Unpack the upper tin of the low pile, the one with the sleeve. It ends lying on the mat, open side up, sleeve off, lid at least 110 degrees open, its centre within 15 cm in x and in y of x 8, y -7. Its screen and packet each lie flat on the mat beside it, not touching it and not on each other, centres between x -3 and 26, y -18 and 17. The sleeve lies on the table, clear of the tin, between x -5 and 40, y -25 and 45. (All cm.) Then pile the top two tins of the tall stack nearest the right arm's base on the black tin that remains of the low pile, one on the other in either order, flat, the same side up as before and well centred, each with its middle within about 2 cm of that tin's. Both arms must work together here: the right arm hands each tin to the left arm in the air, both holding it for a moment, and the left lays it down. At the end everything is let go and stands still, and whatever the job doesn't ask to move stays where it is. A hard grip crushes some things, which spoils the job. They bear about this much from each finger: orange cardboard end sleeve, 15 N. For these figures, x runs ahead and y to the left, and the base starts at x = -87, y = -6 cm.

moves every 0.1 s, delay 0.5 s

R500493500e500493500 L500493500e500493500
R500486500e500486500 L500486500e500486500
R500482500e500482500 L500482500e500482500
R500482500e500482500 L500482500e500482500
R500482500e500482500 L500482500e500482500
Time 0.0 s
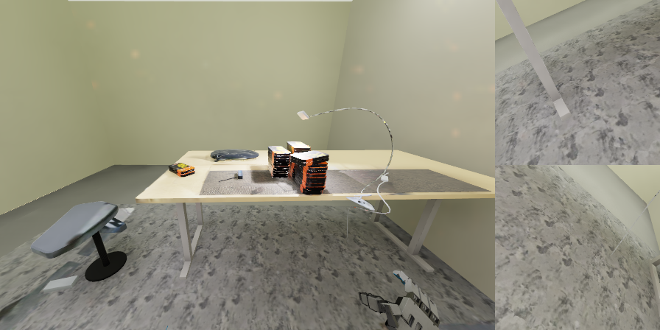C520 R626671359487571569401494487141e622639257 L396695337474540588596505526144e379645251 E500521

R500482500e500482500 L500482500e500482500
R500482500e500482500 L500482500e500482500
R500482500e500482500 L500482500e500482500
R500482500e500482500 L500482500e500482500
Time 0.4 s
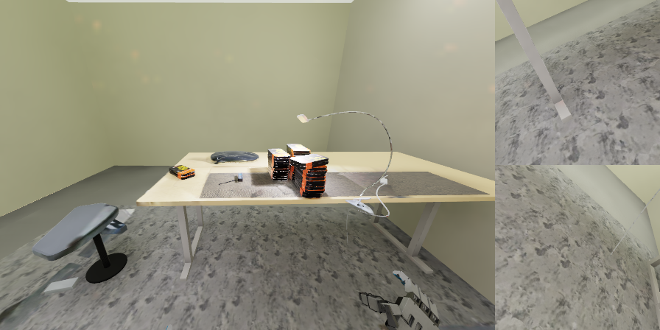C520 R619667359488571569401494489140e613637257 L389692341476540588597505524144e370643255 E500521

R500482500e500482500 L500482500e500482500
R500482500e500482500 L500482500e500482500
R500482500e500482500 L500482500e500482500
R500482500e500482500 L500482500e500482500
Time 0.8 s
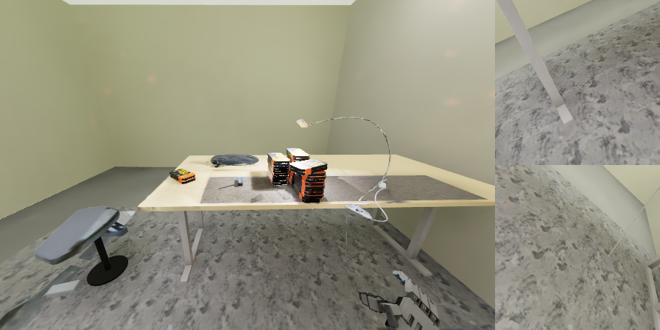C519 R621666355487571569401494487140e616636253 L390691333474540588597505526144e373642247 E500521

R500482500e500482500 L500482500e500482500
R500482500e500482500 L500482500e500482500
R500482500e500482500 L500482500e500482500
R500483500e500482500 L500482500e500482500
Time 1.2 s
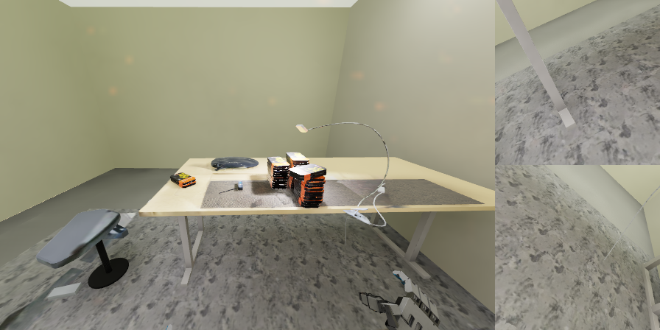C519 R625666361487571569401494487140e620636259 L394691339474540588596505526144e378642252 E500521

R500483500e500482500 L500482500e500482500
R500482500e500482500 L500482500e500482500
R500481500e500482500 L500482500e500482500
R500482500e500482500 L500482500e500482500
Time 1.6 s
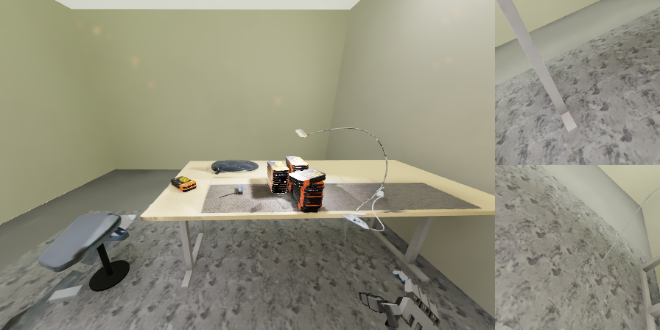C519 R627669361485571569401494485140e625639259 L397693334472540587596505528144e382644248 E500521

R500482500e500482500 L500482500e500482500
R500482500e500482500 L500482500e500482500
R500482500e500482500 L500482500e500482500
R500482500e500483500 L500482500e500482500
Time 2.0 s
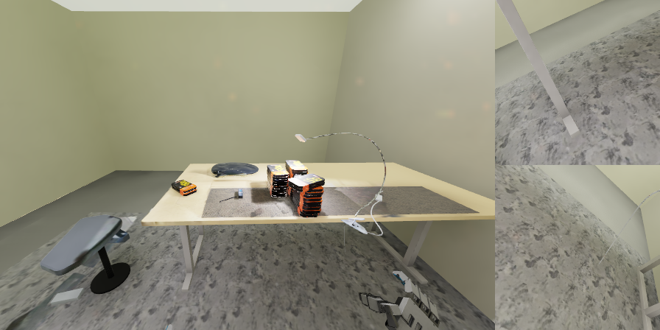C519 R627665360487571569401494488140e621635258 L396690340475540588597505525144e379641254 E500521

R500482500e500483500 L500482500e500482500
R500482500e500482500 L500483500e500482500
R500482500e500482500 L500482500e500482500
R500482500e500482500 L500482500e500482500
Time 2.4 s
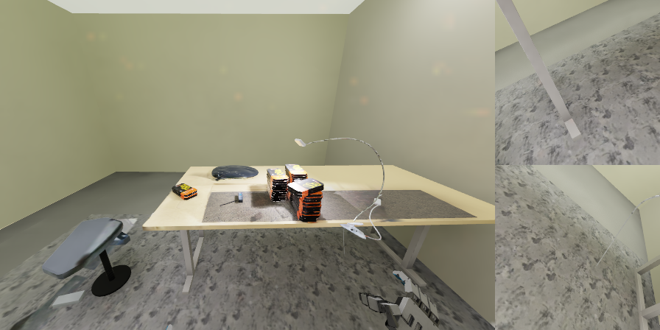C520 R621669357487571569401494488140e615639255 L391694338475540588597505525144e373645252 E500521

R500483500e500482500 L500482500e500482500
R500483500e500482500 L500482500e500482500
R500482500e500482500 L500482500e500482500
R500482500e500482500 L500482500e500482500
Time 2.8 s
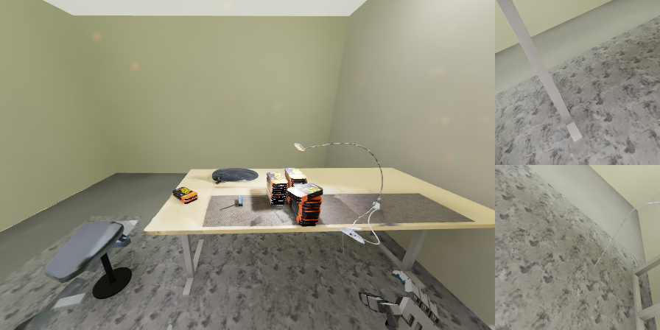C520 R624668357487571569401494488140e619639255 L393693336474540588597505526144e376644250 E500521

R500482500e500482500 L500482500e500482500
R500482500e500482500 L500482500e500482500
R500482500e500482500 L500482500e500482500
R500482500e500482500 L500482500e500482500
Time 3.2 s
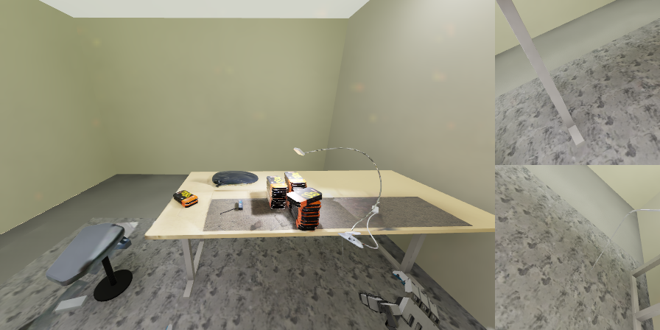C519 R622667359486571569401494487140e618637257 L392692336474540588596505527144e375642250 E500521

R500482500e500482500 L500482500e500482500
R500486500e500487500 L500487500e500487500
R500493500e500494500 L500494500e500494500
Re499497500 Le500497500
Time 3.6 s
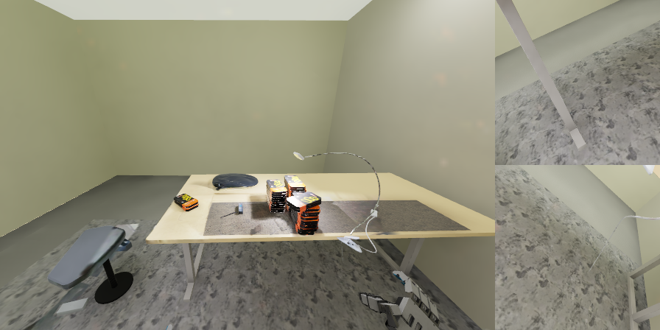C520 R618671356487571569401494488140e613641254 L388695336475540588597505525144e370646250 E500521

Re498497500 Le500497500
Re498497500 Le500497500
Re498497501 Le500497500
hold
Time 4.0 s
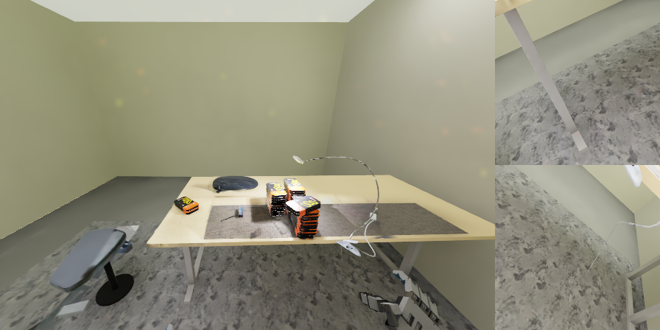C520 R624668361486571569401494486140e621639259 L394693336473540588596505527144e378645250 E500521

hold
hold
hold
L500498502e499499501
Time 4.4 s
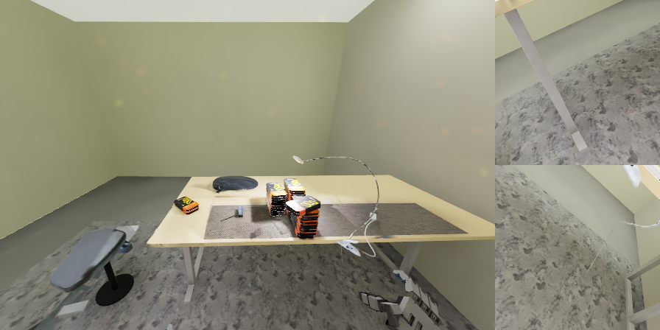C520 R624669361486571569401494486140e621639258 L394693336473540588596505527144e378644250 E500521

L501495508500498499500e498499503
L501492515500495498500e496498506
L502488522500493498500e494497510
L504483527500492497500e492495513
L505479531499491495500e490494516
L506477533498489493500e488492518
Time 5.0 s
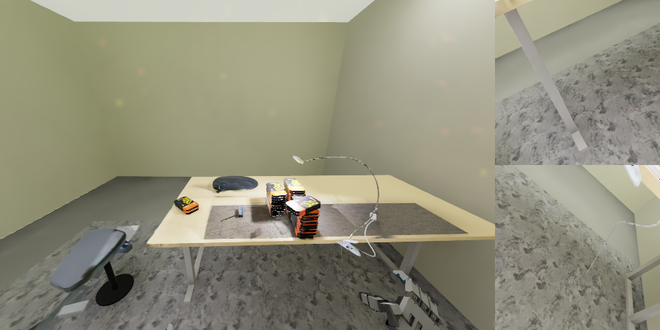C520 R624668361486571569401494486140e621639259 L394692337472540587596504529144e377644251 E500521

L508474534497488491500e487491519
L510471533496487489500e486490520
L510469532495486488500e485488521
L511469530493486487500e484486521
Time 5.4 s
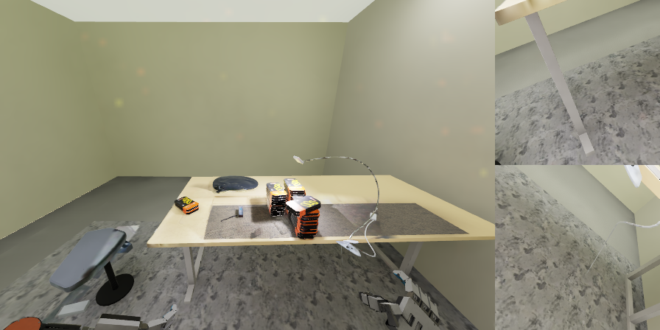C520 R624668361486571569401494486140e621639258 L395686348463544582591500541144e374642256 E500521

L512469527491486485500e484484522
L512468524490486484500e483483521
L511468521489486483500e483482519
L510469519488487482500e483481518
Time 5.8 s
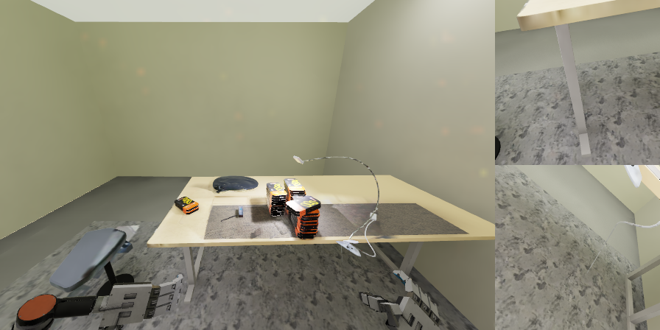C520 R624668361486571569401494486140e621639258 L399674362455556570579489560144e368638264 E500521

L509470517488487482500e483481517
L508471515488487483500e483481514
L506473513488488483500e484481513
L503474512488489483500e486482511
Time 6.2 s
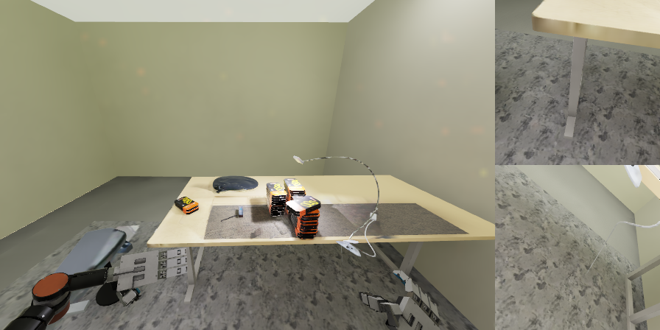C520 R624668361486571569401494486140e621639258 L405661372459577548560483578145e361632272 E500521

L501477511489489485500e487483510
L499479511491490487500e488484507
L499482509492492489500e490486506
L498485507493493491500e492489505
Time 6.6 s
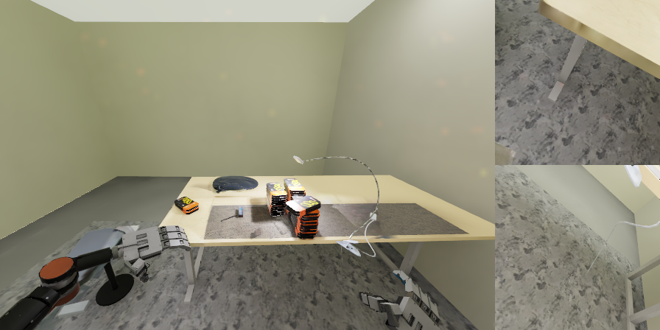C520 R624668361486571569401494486140e621639258 L409649379476594524538486591145e355624278 E500521

L498489506495495493500e494492503
L499494504498497496500e497495502
L499497501e499498500
hold
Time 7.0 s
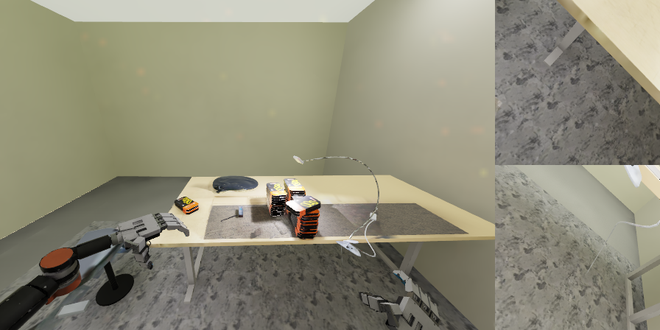C520 R624668361486571569401494486140e621639258 L409640383495600506522495598145e350618282 E500521

hold
hold
hold
R493500501498499500500 L500500500500500500473
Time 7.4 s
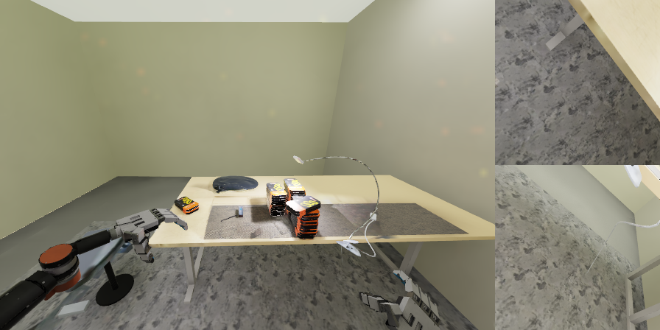C520 R624668361486571569401494486140e621639258 L408637385501600502516498599145e348615283 E500521

R486500502496497500500 L500500500500500500473
R469500505492494502494 L500499500500500500482
R457501507488492502494 L500499500500500500480
R447499506486489501496 L500500500500500500474
R442497504485487501494 L500500500500500500480
R441494499486486500492
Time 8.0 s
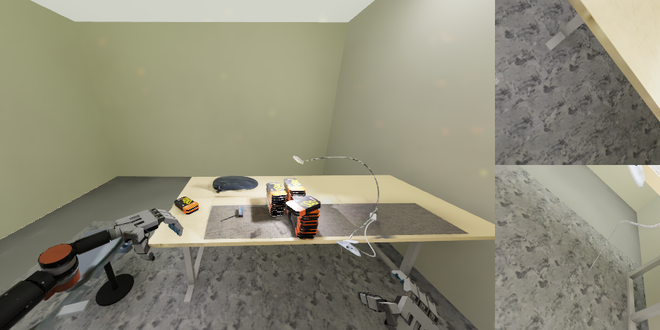C520 R621669361485573566401494484140e621639259 L408637384501600502516498599113e348615283 E500521

R442491496487485499494 L500499500500500500505
R444489492489484497492
R445487489491483496495
R448486486491482495493
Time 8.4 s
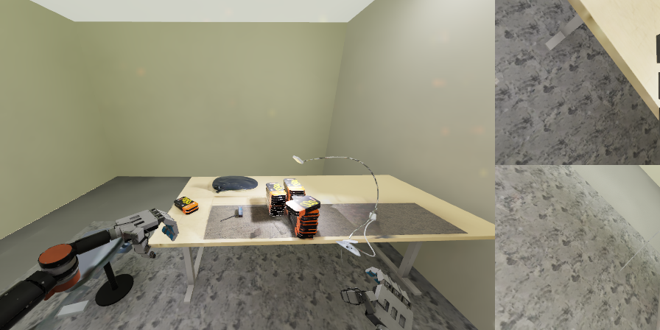C520 R600669363475586545405488471121e619639260 L408637384501600502516498599064e348615283 E500521

R451484483492482495495
R454483481494482494494
R456482479496482493500
R460480477497482493493
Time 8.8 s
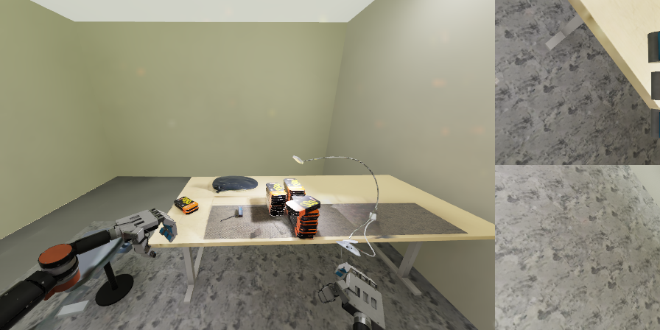C520 R576665360472593522414486452106e617638262 L408637384501600502516498599067e348615283 E500521

R462480476497481493500
R465479475499481492495
R467478474501482492500
R470479475502482493494
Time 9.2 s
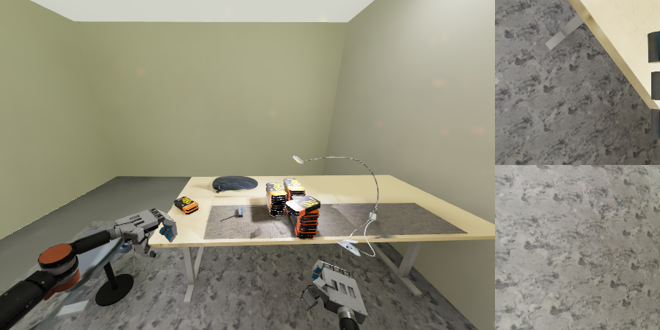C520 R556659352479598505428488431092e615638264 L408637384501600502516498599067e348615283 E500521

R472479475502483493500
R481485482501488494500
R488490489501492497500
R495495495501496499500
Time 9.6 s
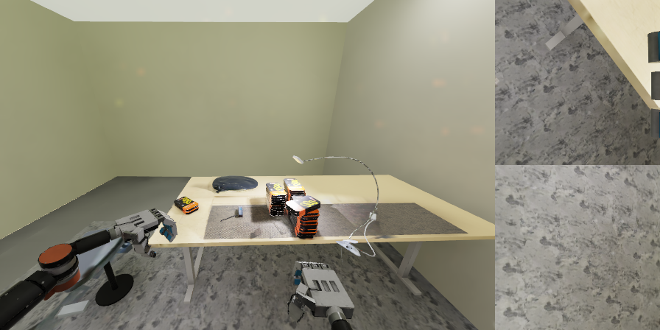C520 R541650341491600499449495414080e613637266 L408637384501600502516498599067e348615283 E500521

R499499499
hold
hold
E442640
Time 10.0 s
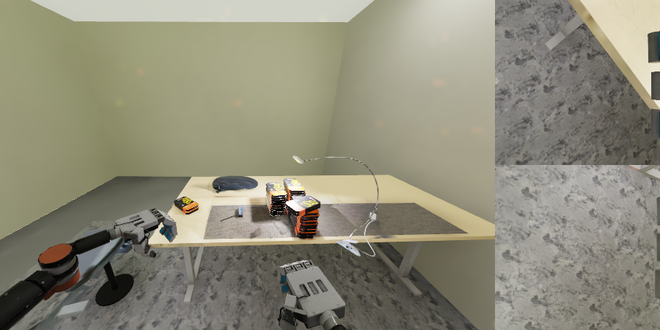C520 R532644333500600500467500406074e612636268 L408637384501600502516498599067e348615283 E500521

E442640
E476598
E499529
hold
